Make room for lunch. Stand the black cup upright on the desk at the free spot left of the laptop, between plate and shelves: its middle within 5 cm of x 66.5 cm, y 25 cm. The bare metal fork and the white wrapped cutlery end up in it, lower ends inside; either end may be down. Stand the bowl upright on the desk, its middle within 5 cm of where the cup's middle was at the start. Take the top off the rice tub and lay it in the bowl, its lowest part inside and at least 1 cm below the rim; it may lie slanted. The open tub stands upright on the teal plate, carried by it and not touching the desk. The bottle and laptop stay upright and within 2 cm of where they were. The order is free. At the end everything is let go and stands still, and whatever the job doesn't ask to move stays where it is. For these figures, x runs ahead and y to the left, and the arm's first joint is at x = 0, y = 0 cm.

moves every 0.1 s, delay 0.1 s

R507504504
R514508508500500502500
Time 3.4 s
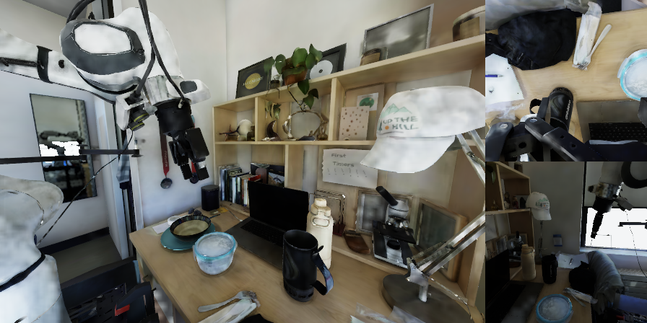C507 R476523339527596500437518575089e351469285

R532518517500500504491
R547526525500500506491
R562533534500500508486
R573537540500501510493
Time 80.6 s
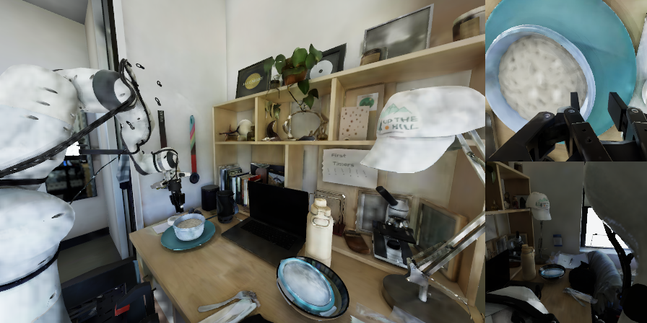C507 R416593449521596483426527562036e400464359

R542488457499503512500
R553496443498503514500
R558497437499503515500
R558497436500504516500
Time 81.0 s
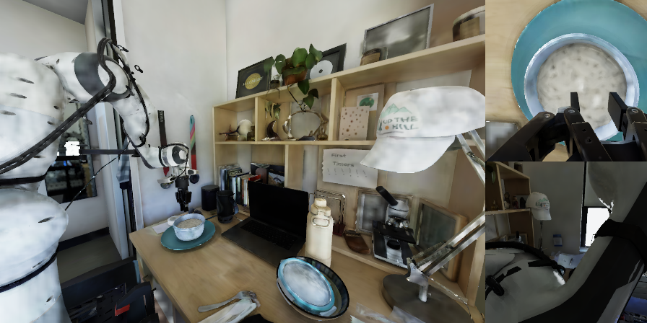C507 R428588437509597479427521565036e403460351

R558496437501505515500
R557499437501507514500
R556501437501509513500
R556505438500512512500
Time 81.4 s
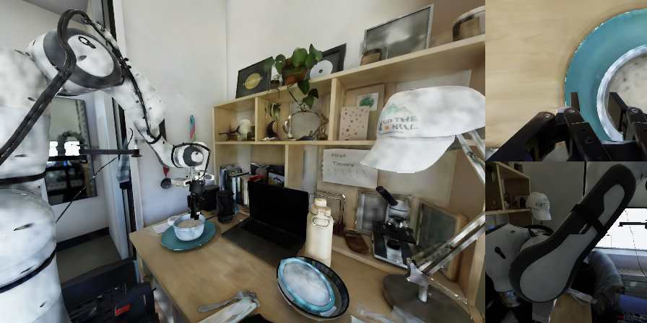C507 R447588416493597477430512571036e407457342

R556507440500514511500
R557509441500516511500
R558510443500516511500
R560512444500516510505
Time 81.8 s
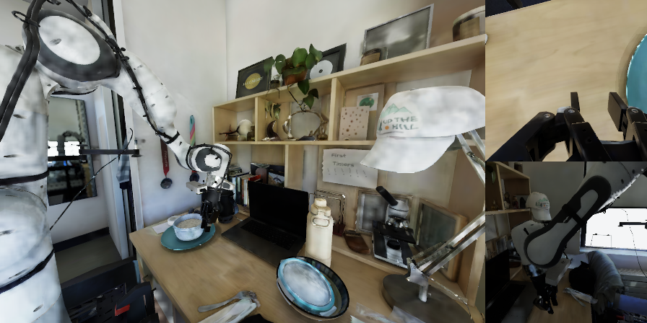C507 R464589395479595478442506581036e413457338

R563514446500516510505
R566515447499517510500
R569516448499517511500
R568516451499516510500
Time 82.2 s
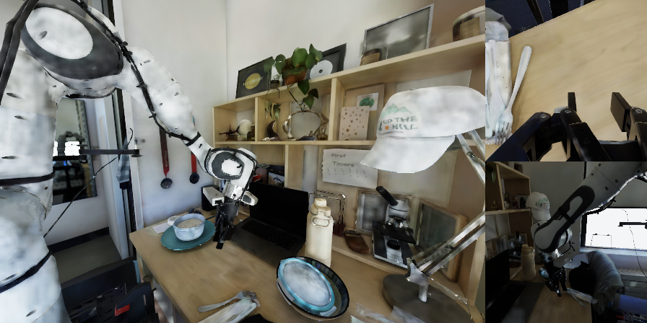C507 R480591375466592482458502591041e421459336

R567517453499515510500
R559516461499512508500
R553515468499510507500
R542513480500506505500
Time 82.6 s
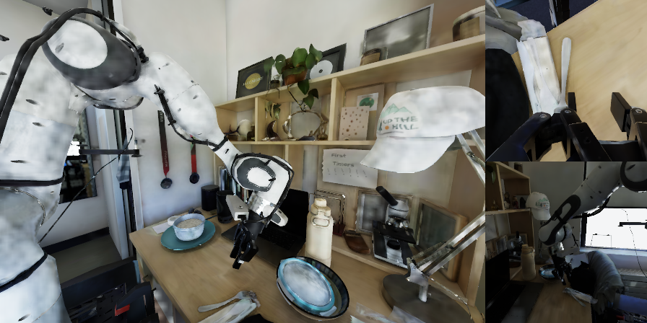C507 R496594359455588487474501597041e432465337

R534511488500504504500
R524509496
R518507500
R514506501
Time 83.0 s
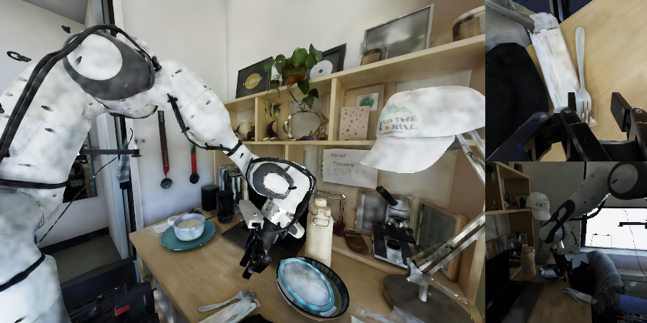C507 R502595354451586489480501598041e439469338

R513505501
R512505500
R511505500
R507504499
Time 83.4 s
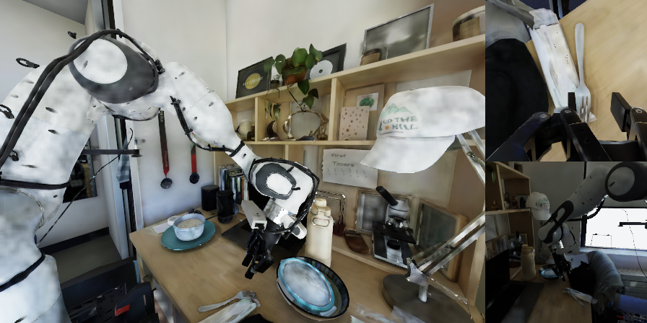C507 R504596355451586489480500598041e440470338

R504503500
hold
hold
R499498500
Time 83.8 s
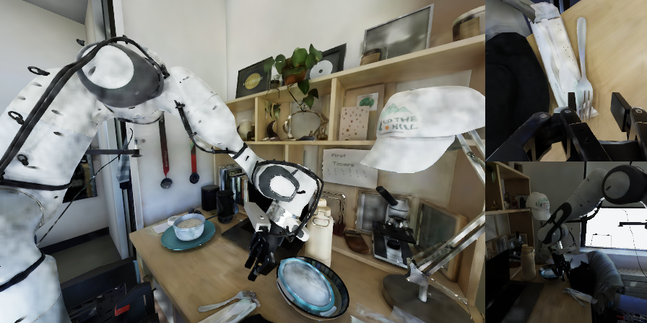C507 R506597355451586489479500598041e442472339

R499498500
R498499500
R498499500
R498499500
R498499500
R498499500
R498499500
R495506499
R493513499
R488526498
R487538498
R490544498
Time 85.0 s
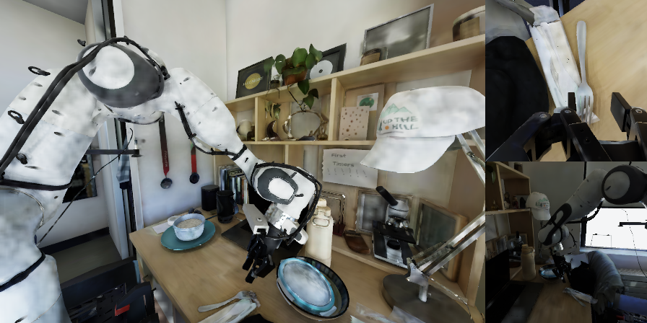C507 R504600354449586489479500598041e442473340

R494544499
R498538501
R501532502
R503524503501499497500
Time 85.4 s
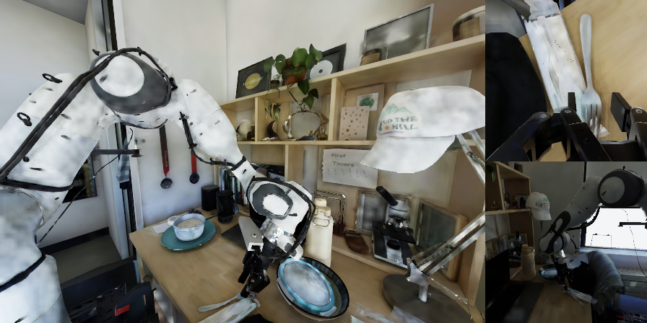C507 R501610353449585489479500598041e444475341

R504519503501499497500
R504514503501499497500
R503511503
R503509503
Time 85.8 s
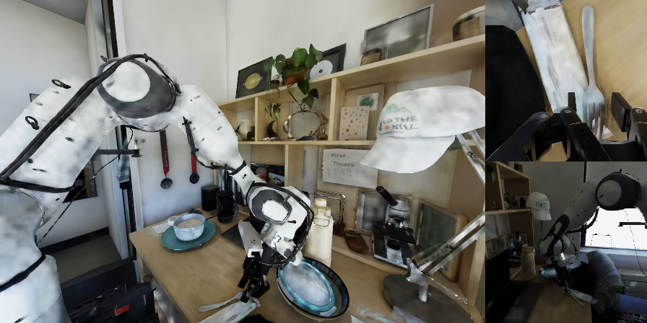C507 R501613353449586488479501598041e446477342

R503509502
R503509502
R503509502
R502507502
R501505501
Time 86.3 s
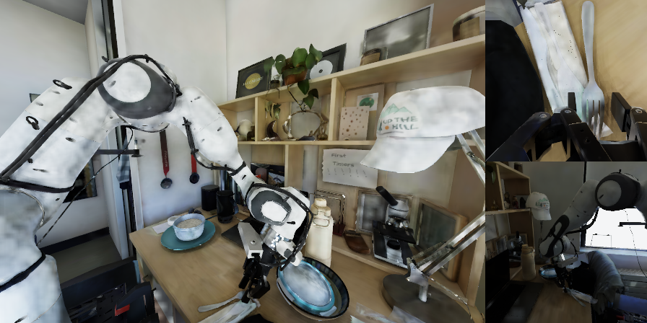C507 R501615354451586489478501598041e446477343

R501503500
hold
hold
hold
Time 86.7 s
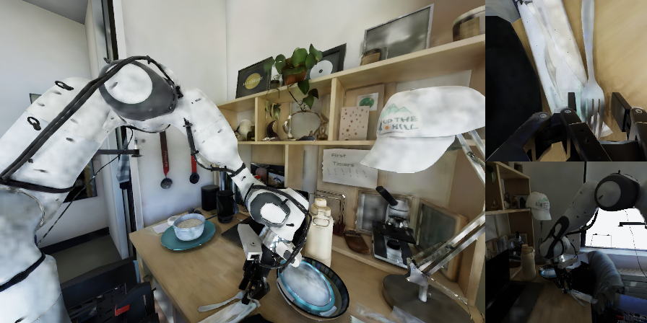C507 R501616354451587489478501598041e446477343

hold
hold
hold
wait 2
R500499500500500500460
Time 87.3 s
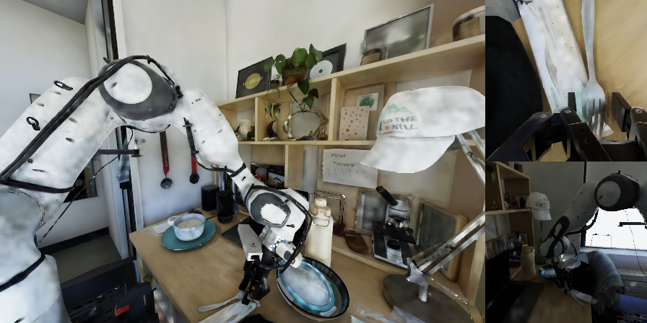C507 R501616354451587489478500598041e446477342

R500499500500500500460
R500499500500500500463
R500499500500500500473
R499500500500500501478
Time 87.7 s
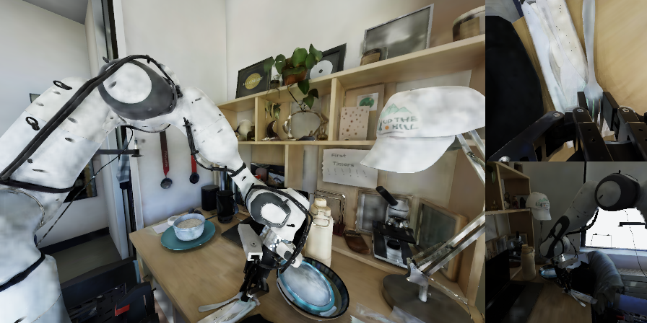C507 R502616354452587489479500598023e446477342

R499499500500500500478
R499499500500500500478
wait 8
R499491500
R499482500
R499461502
R497443504500499500490
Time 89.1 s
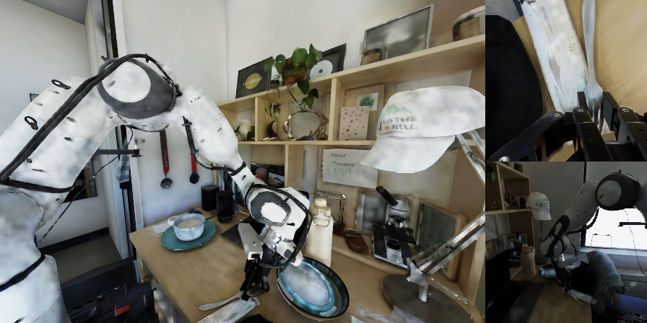C507 R502614354452587490479500598022e445476342

R495432516502496497490
R493428528504493493490
R488434544506488488490
R483441555508485485490
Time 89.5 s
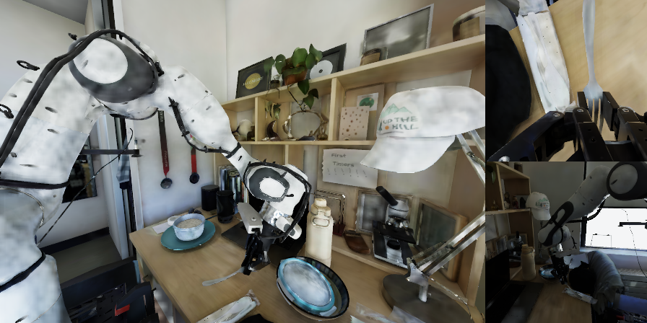C507 R503597362456590494475495597022e437468338

R482447561509484483490
R485452563510483481490
R487454562510483481490
R489454561511483480490
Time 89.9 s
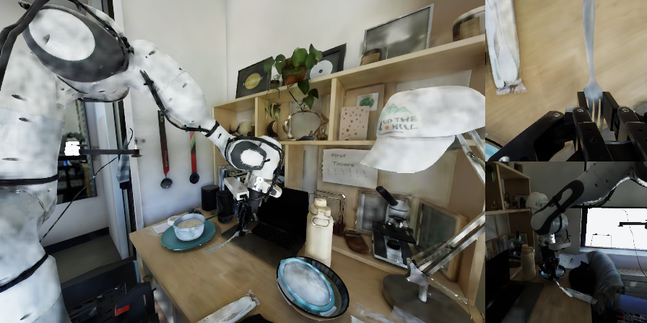C507 R499580383471596499459489590022e424460335

R490454561511483480490
R491454562512483480490
R492455563512483480490
R493455564512483480490
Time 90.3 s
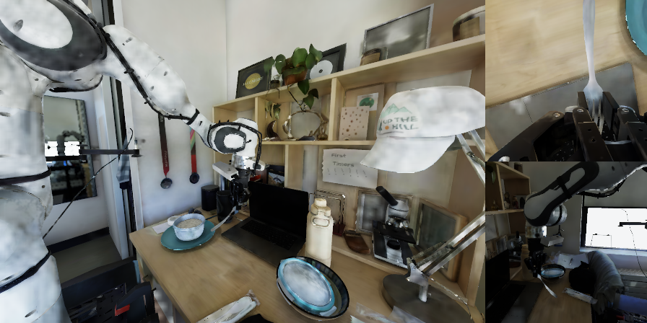C507 R495565405489599510442486580022e413455332

R493455564511483480490
R494455565511483480490
R494455566511483480490
R496454567511483481490
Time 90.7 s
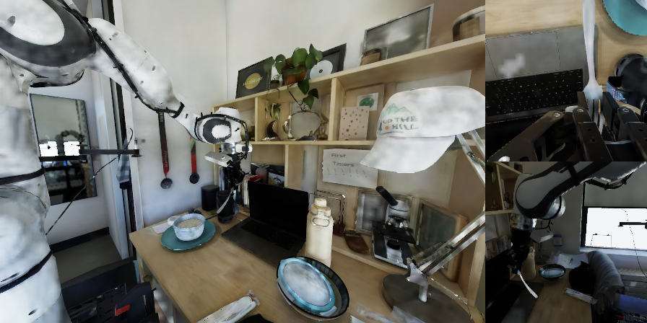C507 R491551427506597523427488568022e407454330

R498456564511484482490
R500459562510485483490
R502466552508487485490
R503472545506489487490
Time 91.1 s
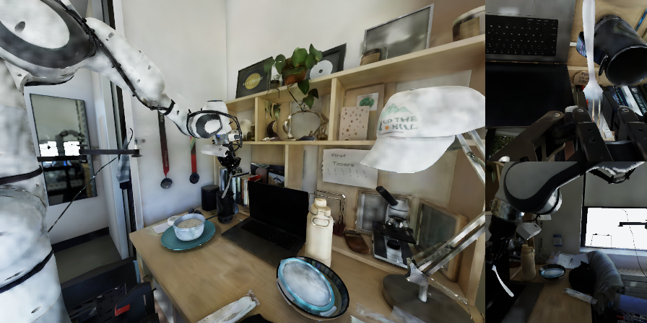C507 R488538446517591538416493554022e405453330

R506481535504492490490
R507488528503494492490
R509495520501496495490
R510499514500497496490
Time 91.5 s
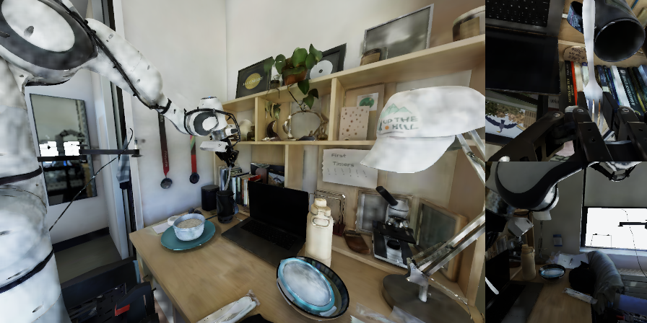C507 R486531454522587544412498548022e404453331

R510500511499498497490
R509501510499499497490
R509500509
R508501509
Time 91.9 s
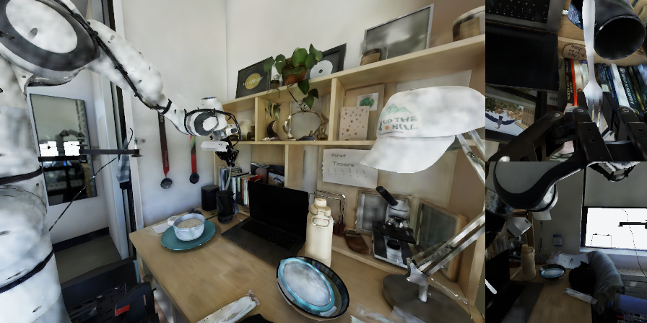C507 R487531455522587544411499546022e405453332

R507501508
R505501506
R503500504
hold
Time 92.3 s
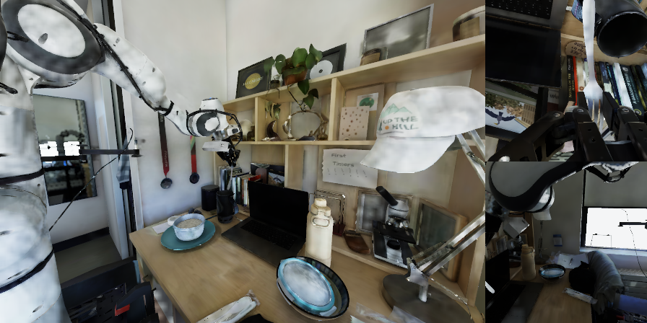C507 R488531457523587544411501545022e406454334

hold
R499499498
R499500498
R499500497
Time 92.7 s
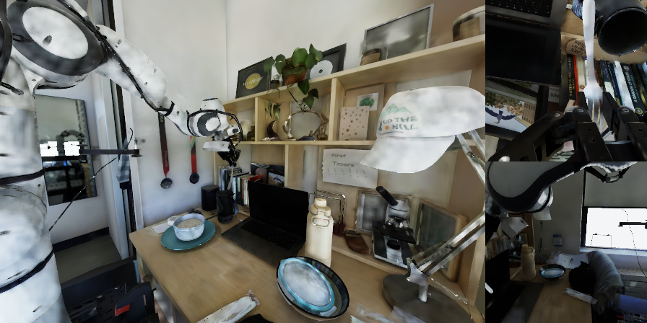C507 R489531458524587544411501546022e406454334

R499500497
R499500497
R499500497
R499500497
R499500498
R498500498
R498500498
R495499505502499499490
R492499512504499499490
R485497528508500496490
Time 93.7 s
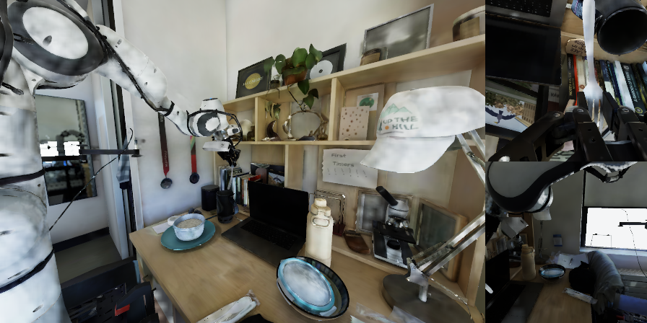C507 R488531459524586545411501546022e406454335

R479497541512500495490
R475498551514500494490
R474500556514500493490
R480508550512500494490
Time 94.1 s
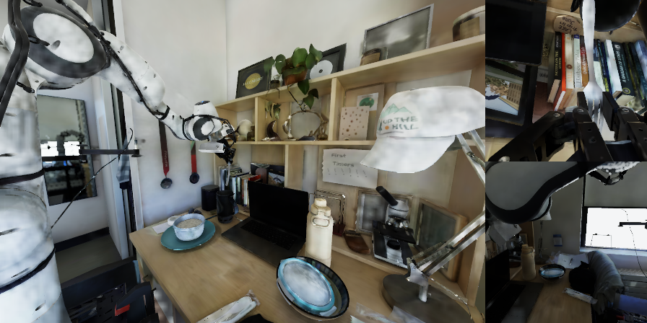C507 R482528470529579554411501546022e406455337

R485515542510500495490
R494525528507500498490
R500532517504500499490
R504535508
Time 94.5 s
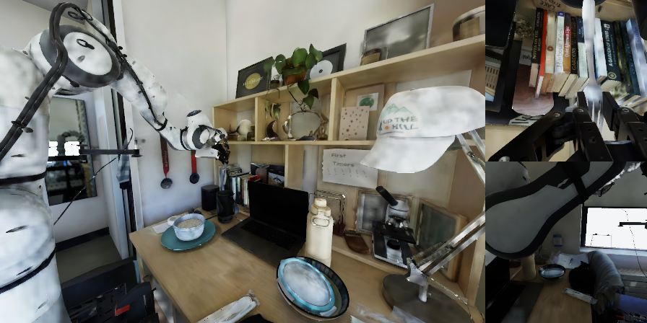C507 R476532481532572562411501545022e408457342

R505537505
R504543503
R503549503
R503557503
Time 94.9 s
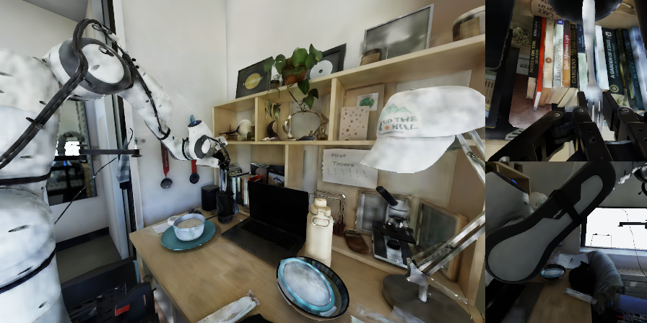C507 R476543482532572562411501545022e410459347

R503563503
R504561504
R504557504
R504547505
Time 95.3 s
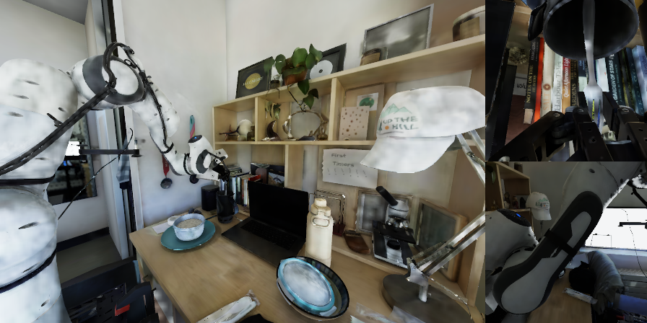C507 R476561481532572562411501545022e413464354

R504539504
R504529504
R505523504
R505514504
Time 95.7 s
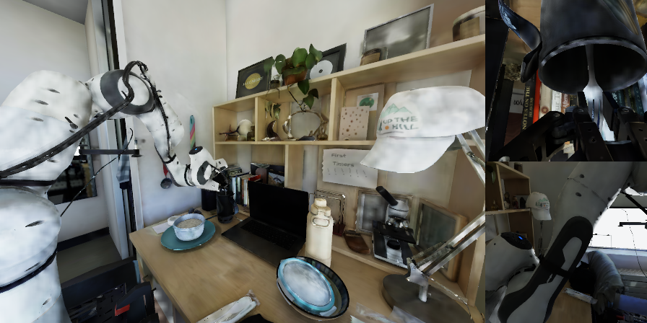C507 R476572482532572562411501545022e415468361

R505508504
R506504504
R506502504
R506502504
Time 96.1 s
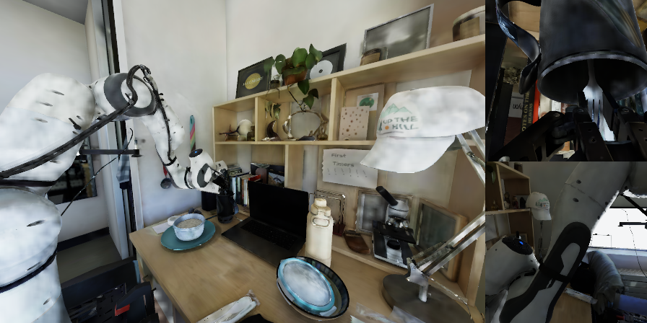C507 R476574481532572562411501545022e415470362

R505502504
R504502504
R503502503
R502501502
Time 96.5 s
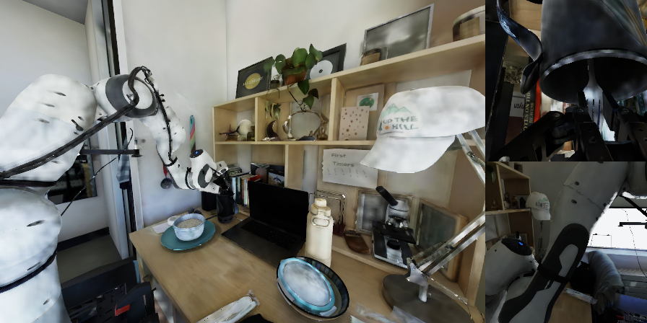C507 R477575482532571562411501545022e416470363

hold
hold
hold
hold
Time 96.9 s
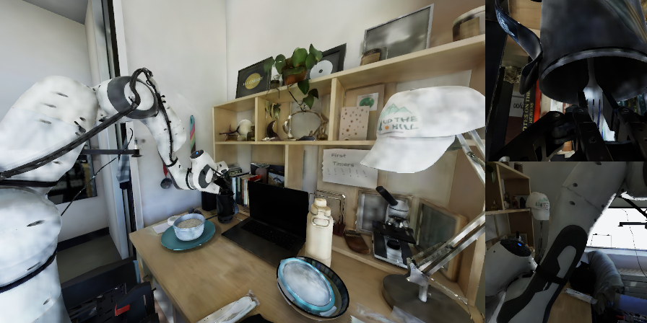C507 R477575483532571563411501545022e416471363

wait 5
R499499499500500500514
R498499499500500500512
R498500499500500500512
R498500499
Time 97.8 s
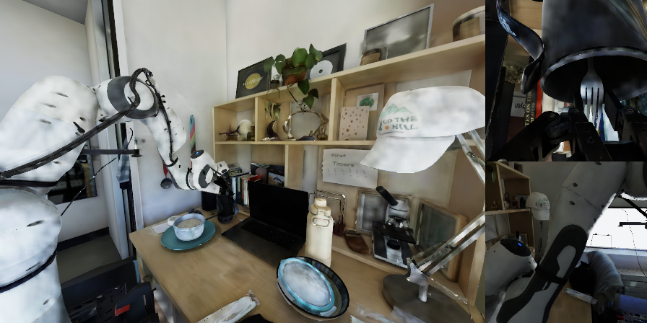C507 R477575483533571563411500546032e416471363

R498500499
R498500499
R498500499
R498500499
R498500499
hold
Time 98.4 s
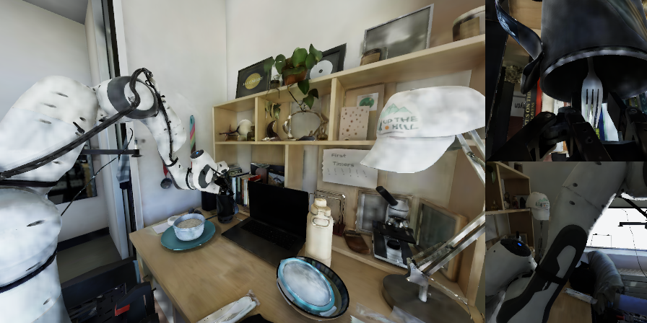C507 R477575483533571563411500546035e416471363

hold
R500500498
R500500498
R501500498
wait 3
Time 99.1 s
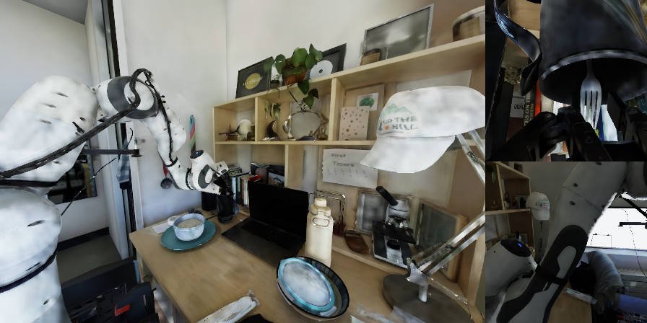C507 R477575483532571562411500546035e416471363

hold
R497491495
R495484491
R490470480
R486459471
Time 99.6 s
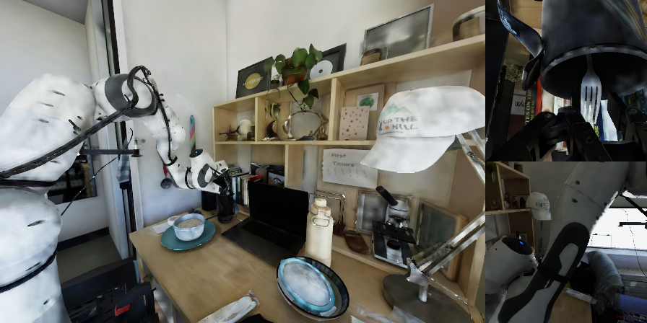C507 R477573482533570563411500546035e415469361

R485464458494501503500
R486474448488503506500
R489490432480506511500
R491500422475507515500
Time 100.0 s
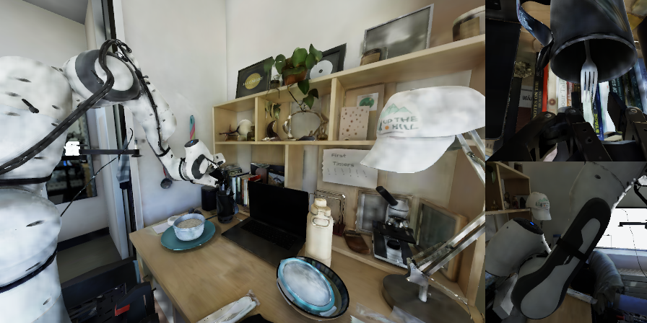C507 R474563472532574559412500548035e411461350

R496509413474508517500
R499513410474509518500
R507519411477509518506
R513523415480509517506
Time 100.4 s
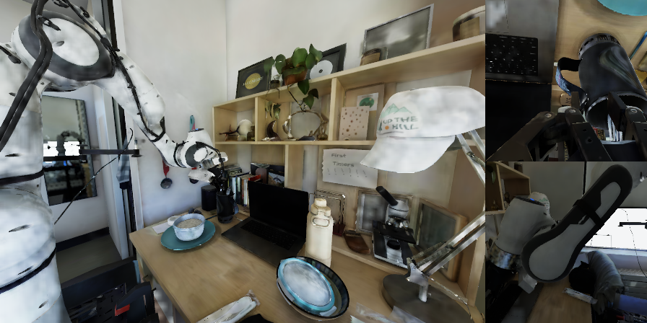C507 R474567447522591535417499556035e406455337

R519526417482510517509
R523528419483510517505
R525528420484510517510
R525527421485510516505
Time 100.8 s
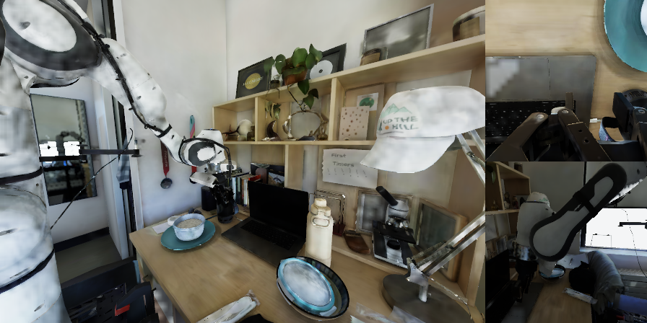C507 R479575420508599515424496564045e407454332

R526528423485510516509
R527530424484510517500
R529532425484511517508
R532531427484511517505
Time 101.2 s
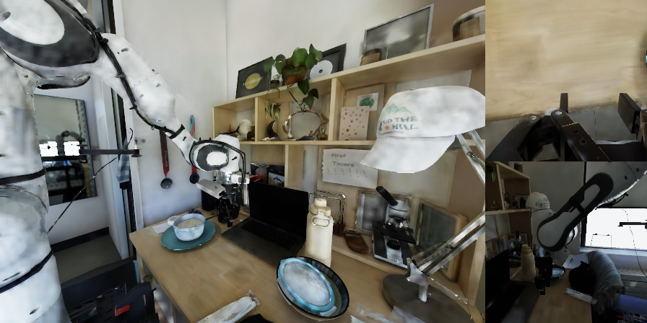C507 R484583394492600500431494573056e411455331

R535531427483511517508
R537531426483510517505
R537530429483509516507
R537530432483508515500
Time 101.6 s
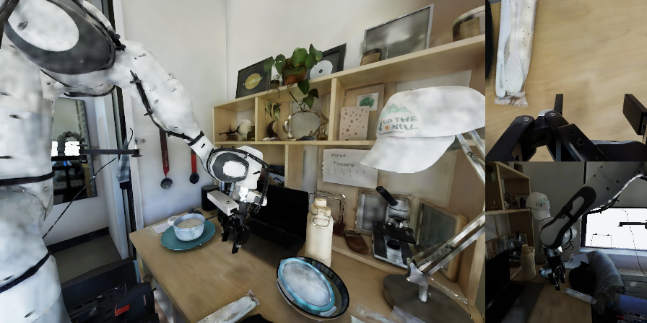C507 R490592371474596489441494581065e421458334

R533526441484507513505
R531522450486505511500
R526516463488503508500
R522511473490502506500
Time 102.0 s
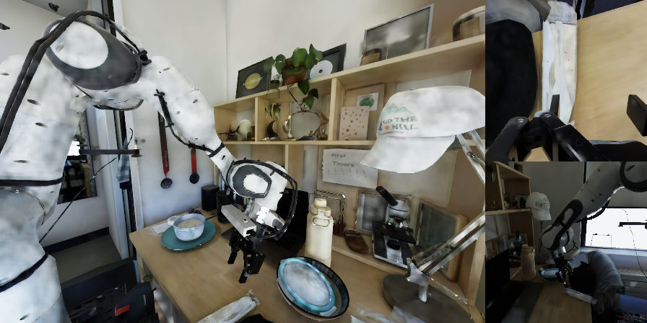C507 R496599354461590481449495586071e432465338

R518505483492501504500
R515502488494500502500
R513500491494499501500
R512499491495499501500
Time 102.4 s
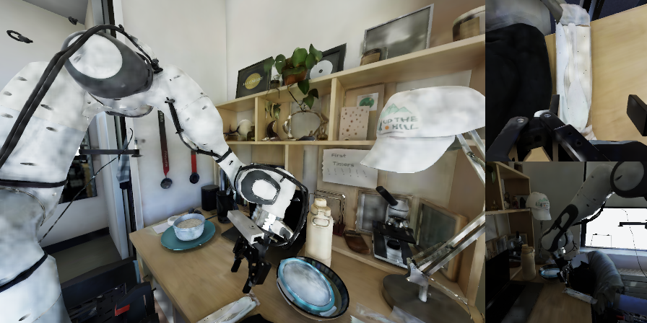C507 R498602351458588479450497587071e436468339

R511499491495500501500
R511499492495500501500
R510500493496500501500
R508501496497501500500
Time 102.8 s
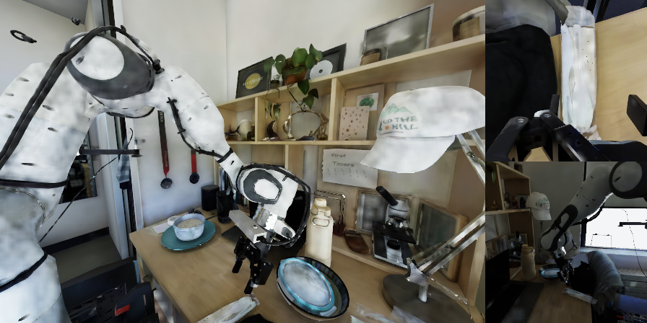C507 R500601349457587477449498586071e437468340

R504502499
R501501502
R499500502
R498499502
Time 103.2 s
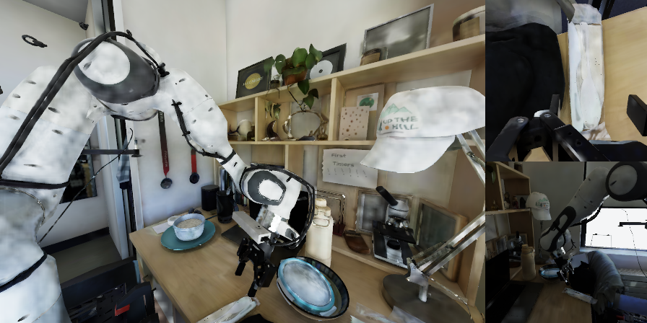C507 R502602348457587475450500586071e439470340

R499498501
R499498500
R499498500
R499498500
R499498500
R498498500
R498498500
R496505500
R493513499
R489526497500499500500
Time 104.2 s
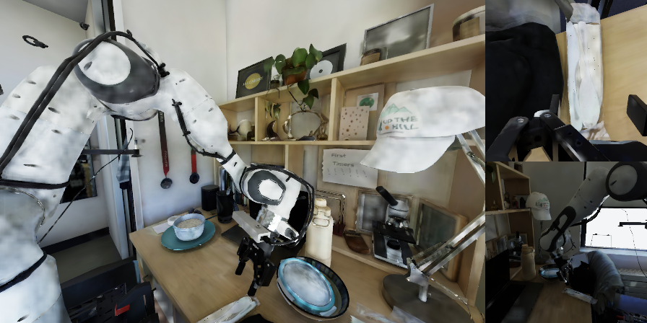C507 R501602349457587475450500587071e439470340

R486539496
R490545496
R494546497
R498540498
